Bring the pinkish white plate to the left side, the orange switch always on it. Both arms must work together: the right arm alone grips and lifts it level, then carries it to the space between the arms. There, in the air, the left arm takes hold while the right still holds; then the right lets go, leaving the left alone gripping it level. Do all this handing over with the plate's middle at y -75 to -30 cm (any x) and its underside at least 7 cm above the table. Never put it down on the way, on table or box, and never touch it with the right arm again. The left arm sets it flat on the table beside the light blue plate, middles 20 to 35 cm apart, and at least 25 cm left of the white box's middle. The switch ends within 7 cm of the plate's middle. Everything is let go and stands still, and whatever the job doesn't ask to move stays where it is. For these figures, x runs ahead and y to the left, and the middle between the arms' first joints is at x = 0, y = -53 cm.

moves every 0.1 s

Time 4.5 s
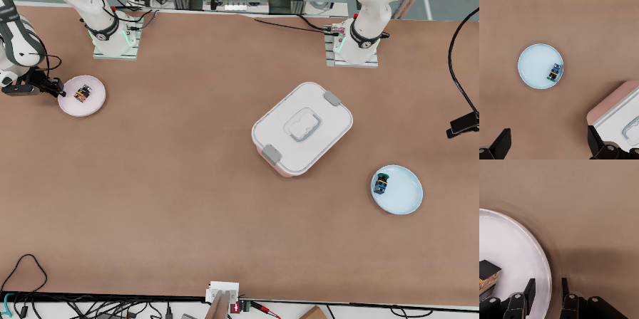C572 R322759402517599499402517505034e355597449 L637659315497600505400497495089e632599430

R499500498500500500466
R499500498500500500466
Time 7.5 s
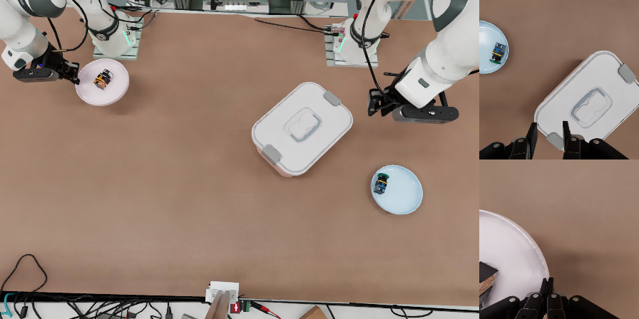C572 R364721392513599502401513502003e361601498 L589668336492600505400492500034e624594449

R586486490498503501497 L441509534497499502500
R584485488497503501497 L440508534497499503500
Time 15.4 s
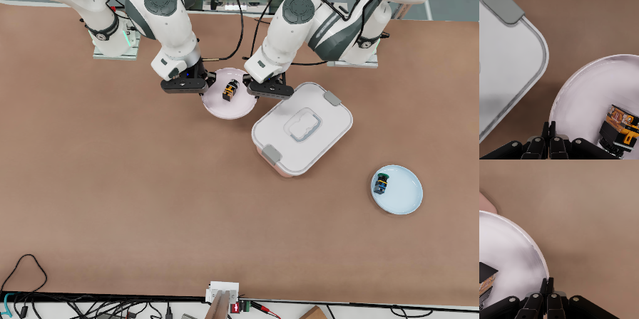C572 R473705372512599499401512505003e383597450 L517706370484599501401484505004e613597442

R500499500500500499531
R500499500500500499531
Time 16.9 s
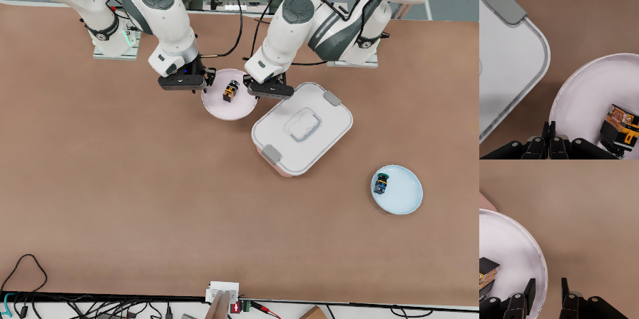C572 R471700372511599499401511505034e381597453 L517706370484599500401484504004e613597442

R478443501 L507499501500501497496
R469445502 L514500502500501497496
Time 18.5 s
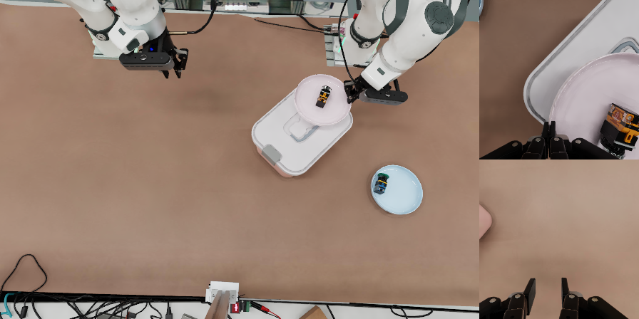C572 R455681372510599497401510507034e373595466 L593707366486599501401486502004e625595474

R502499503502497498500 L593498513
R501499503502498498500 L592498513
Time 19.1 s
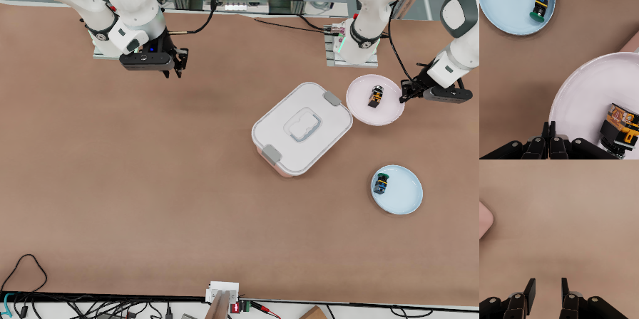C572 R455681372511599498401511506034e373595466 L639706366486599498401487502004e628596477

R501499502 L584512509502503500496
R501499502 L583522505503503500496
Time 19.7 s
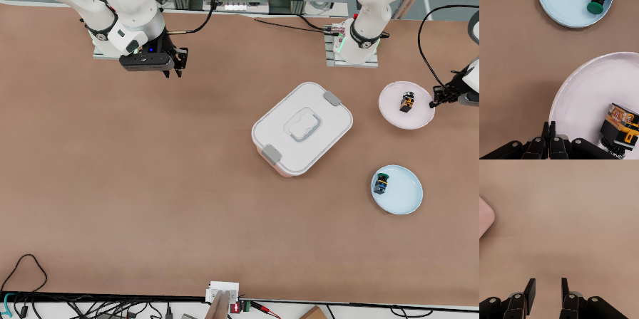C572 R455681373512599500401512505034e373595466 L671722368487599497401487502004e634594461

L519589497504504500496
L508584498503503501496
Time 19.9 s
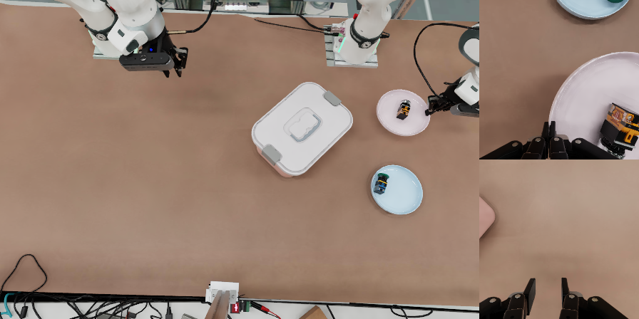C572 R455681373512599500401512505034e373595466 L675735368488599498401488503004e637594449

L502571499503503501496
L499559500502502501496
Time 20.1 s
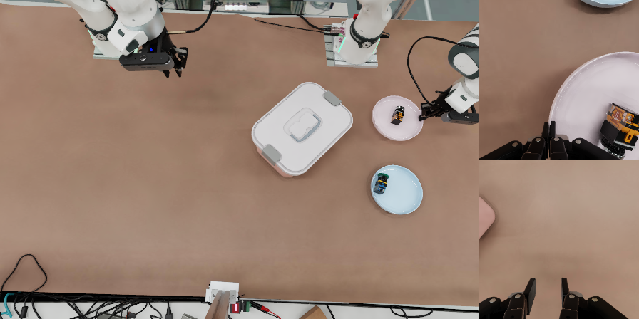C572 R455681373512599500401512505034e373595466 L675744368488599499401488503004e640596441

L497545498
L497535497
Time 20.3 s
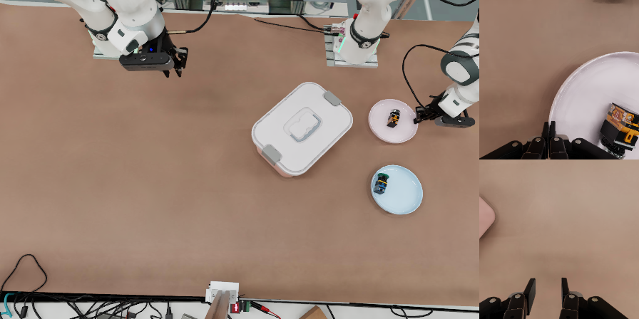C572 R455681373512599500401512505034e373595466 L675753369488599500401488502004e641598433

L497526496
L498521496
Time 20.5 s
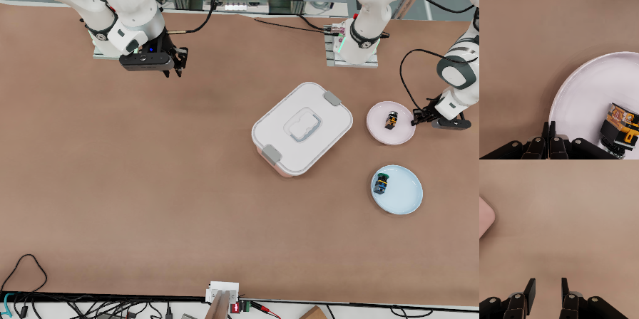C572 R455681373512599500401512505034e373595466 L675756369488599500401488502004e642600430

L498515497
L498512497
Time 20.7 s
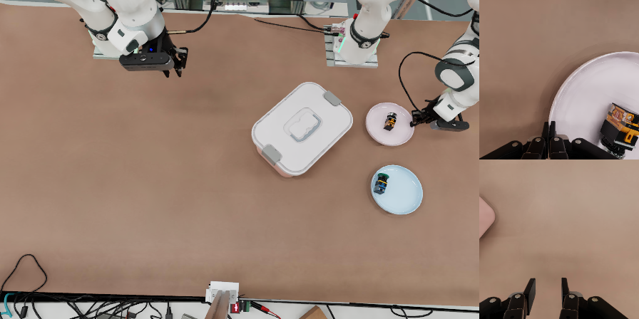C572 R455681373512599500401512505034e373595466 L675757368488599500401488502004e642600428

L498509498
L498507498
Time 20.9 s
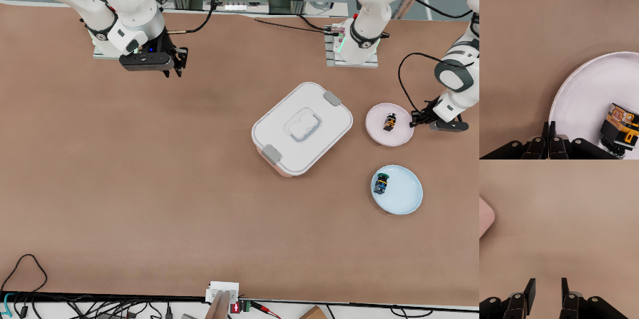C572 R455681373512599500401512505034e373595466 L675758368488599500401488502004e642601427

L498506499
L498506499
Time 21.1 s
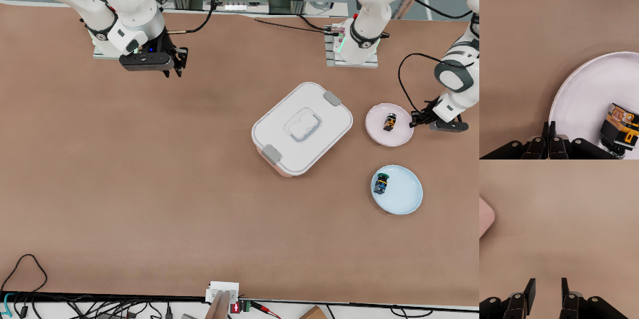C572 R455681373512599500401512505034e373595466 L675758368487599500401487503004e642601427

L499506500
L499505499
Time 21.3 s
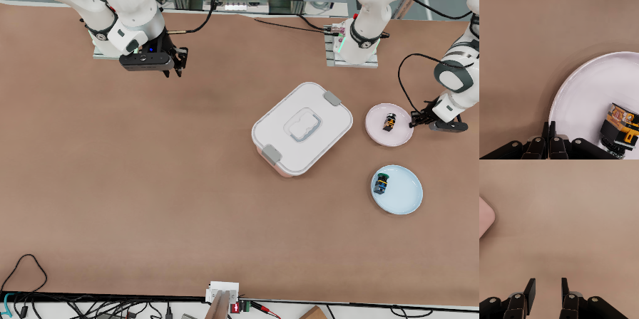C572 R455681373512599500401512505034e373595466 L675759368487599500401487503004e642601427

L499504499
L499504499
L499504500
L499504500
L499504500
L499504500
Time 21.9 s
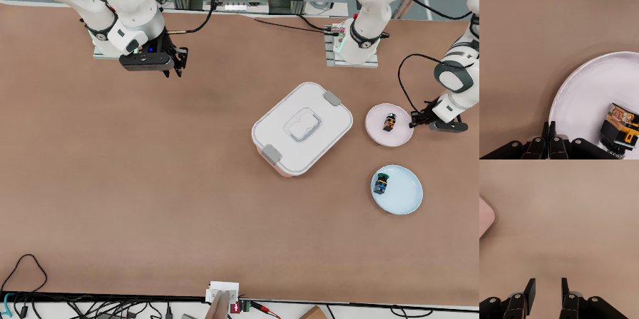C572 R455681373512599500401512505034e373595466 L675759368487599500401487503004e642601426

L499504500
L499503500
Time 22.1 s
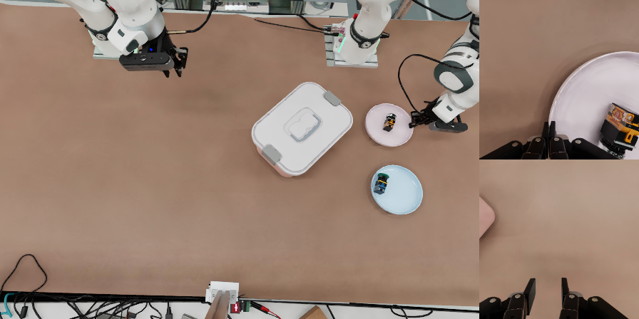C572 R455681373512599500401512505034e373595466 L675759368487599500401487504004e643601426

L499503500
L499502501
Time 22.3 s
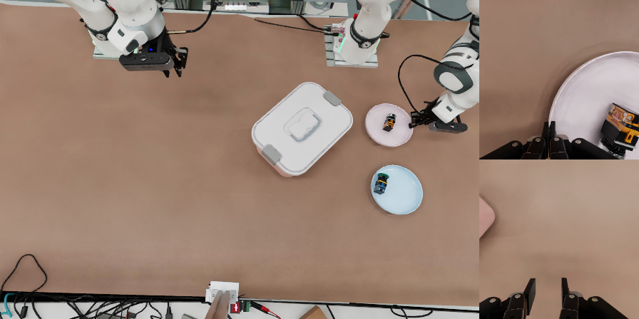C572 R455681373513599500401513505034e373595466 L675759368487599500401487504004e643601426

L499502501
hold
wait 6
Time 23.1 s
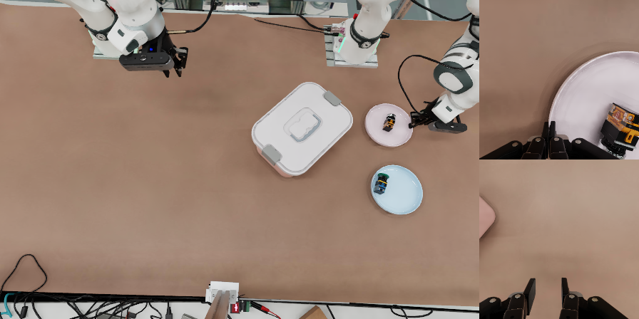C572 R455681373513599500401513505034e373595466 L675759368487599500401487504004e643601426

L500501501500501500530
L500501501500501500530
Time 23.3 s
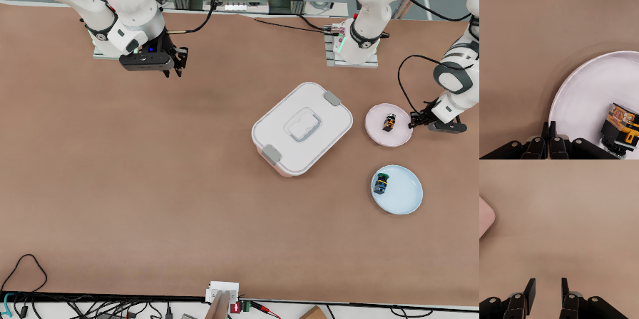C572 R455681373513599500401513505034e373595466 L675759368487599501401487504011e643601425

L500500501500500500529
L500500500500500500517
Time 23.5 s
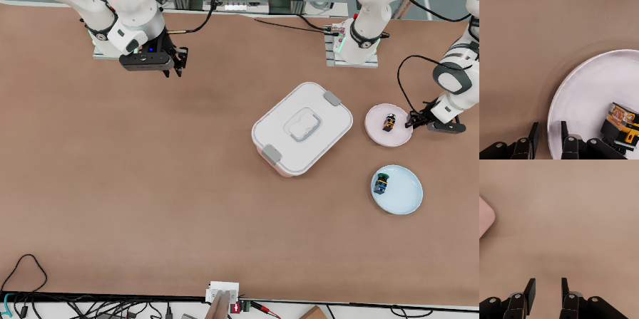C572 R455681373513599500401513505034e373595466 L674760368487599501401487505032e643602425

hold
L501498499
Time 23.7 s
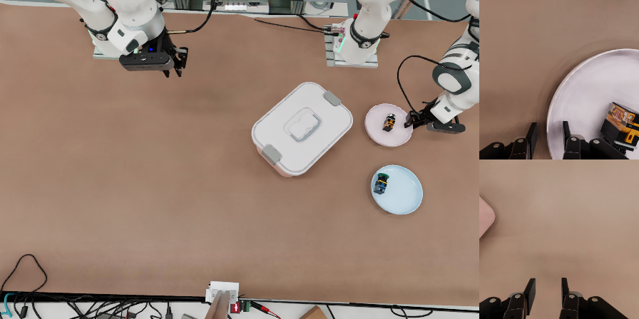C572 R455681373513599500401513505034e373595466 L674760368487599501401487505034e643602425

L502497499
L502497499
L502497499
L502497499
L502497499
L502498500
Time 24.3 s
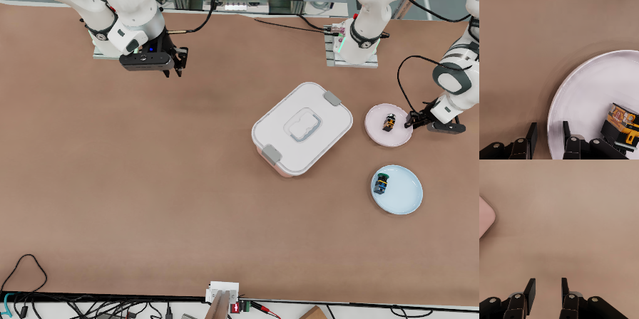C572 R455681373513599500401513505034e373595466 L674760368487599501401487505034e643602425

L502491501
L502484501
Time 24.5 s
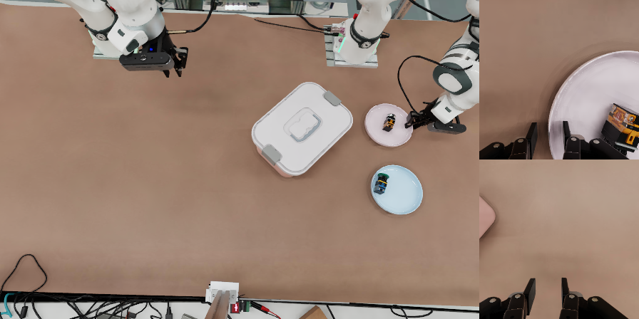C572 R455681373513599500401513505034e373595466 L675760367487599501401487505034e643602425

L502470501
L503456503
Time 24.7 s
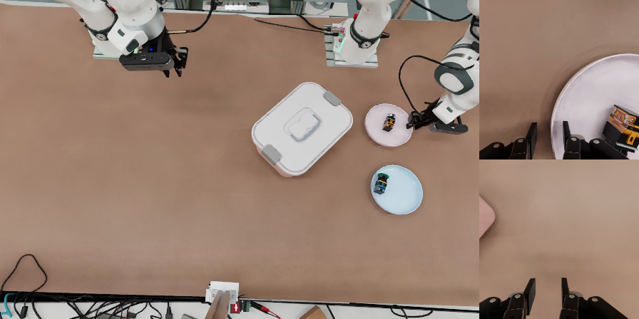C572 R455681373513599500401513505034e373595466 L676758366487599500401487505034e643601426

L502444505
L500437506
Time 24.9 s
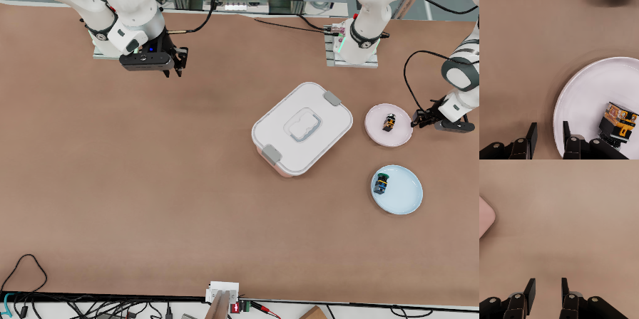C572 R455681373513599500401513505034e373595466 L677752366487599501401487506034e642599431

L499441508
L498449509
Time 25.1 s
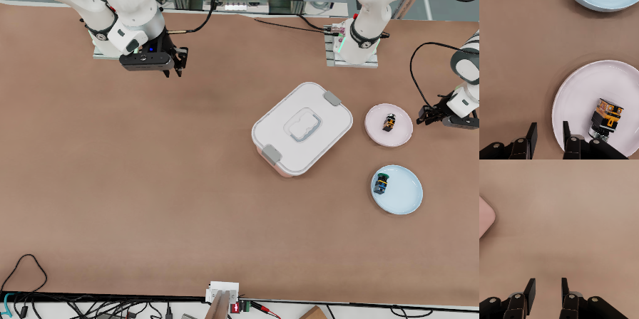C572 R455681373513599500401513505034e373595466 L677744365487599500401487506034e640597438

L498461511
L498471511
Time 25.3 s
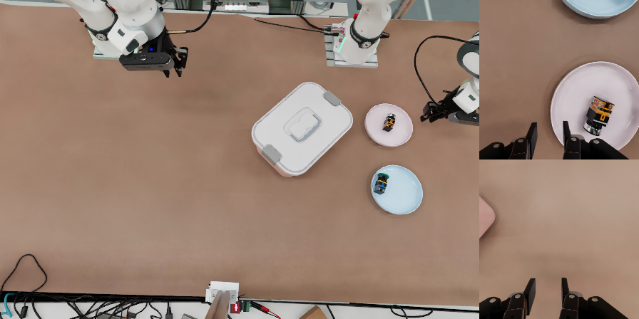C572 R455681373513599500401513505034e373595466 L677738365486599499401486506034e639596443

L499481511
L499488511
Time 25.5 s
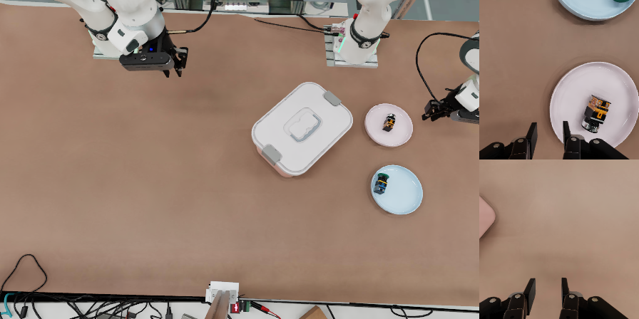C572 R455681373513599500401513505034e373595466 L677736365486599499401486506034e639595444

L499492511
L499493511503499499500
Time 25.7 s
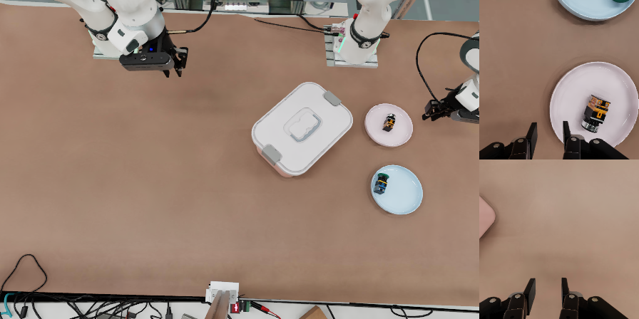C572 R455681373513599500401513505034e373595466 L677736365486599499401486506034e639595445

L499493511503499499500
L499493511
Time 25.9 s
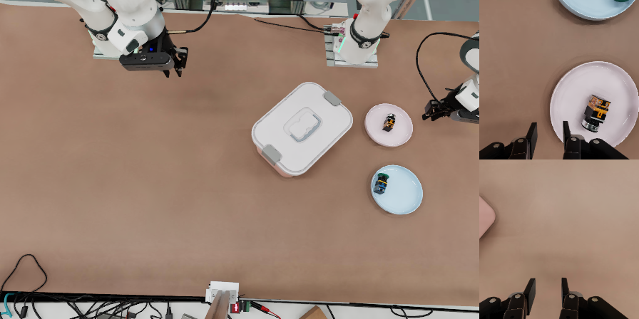C572 R455681373513599500401513505034e373595466 L677736365486599499401487506034e639595445

L499493510
L499493510
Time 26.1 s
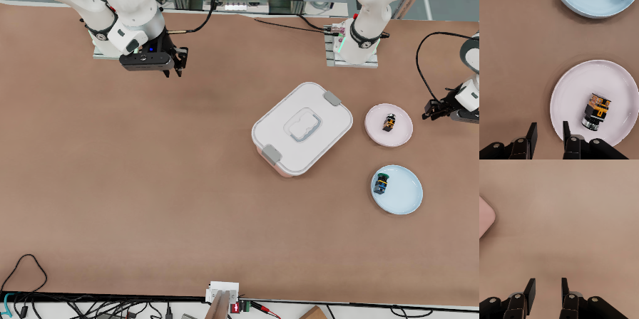C572 R455681373513599500401513505034e373595466 L677736366487599500401487505034e639595445

L498492508
L498493507
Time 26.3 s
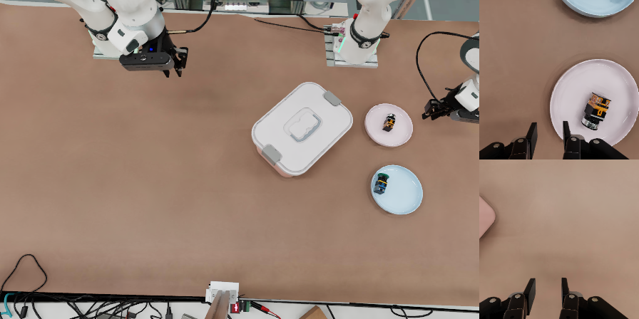C572 R455681373513599500401513505034e373595466 L677736366487599500401487505034e639595445

L498493507
L499493507
L499493507
L499493507
L498493507
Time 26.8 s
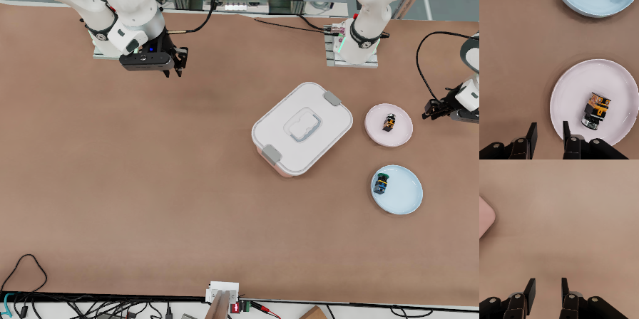C572 R455681373513599500401513505034e373595466 L677736366487599500401487505034e639595445

L498493507
L498494505
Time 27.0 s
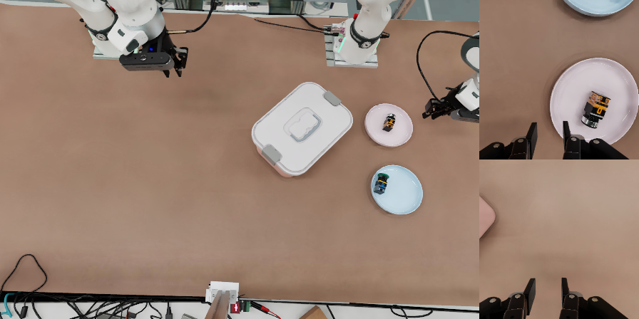C572 R455681373513599500401513505034e373595466 L677736366487599501401487505034e639595446

L498495505
L498496505
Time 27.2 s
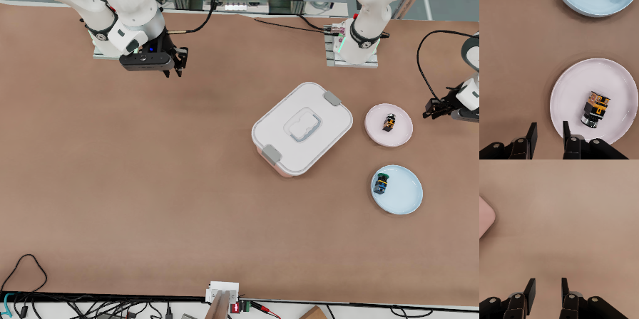C572 R455681373513599500401513505034e373595466 L677735366487599501401487505034e639595446

L498497505
L498497505
L498497505
L498497505
L498497505
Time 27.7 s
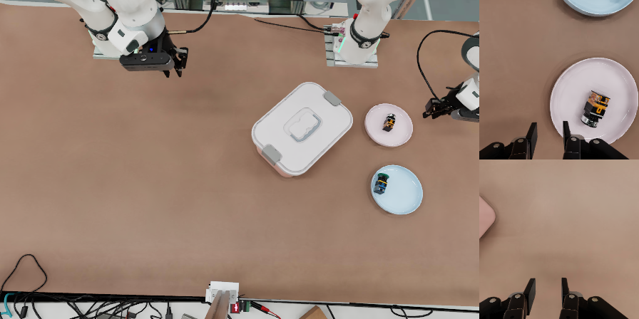C572 R455681373513599500401513505034e373595466 L677735367487599501401487505034e639595446

L498497504
L498498503
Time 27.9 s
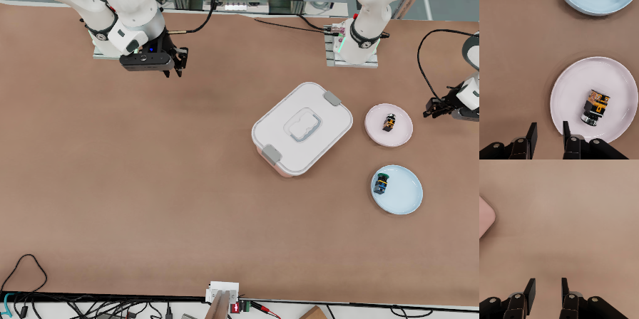C572 R455681373513599500401513505034e373595466 L677735367487599501401487505034e638595447

L497499503
L497500502
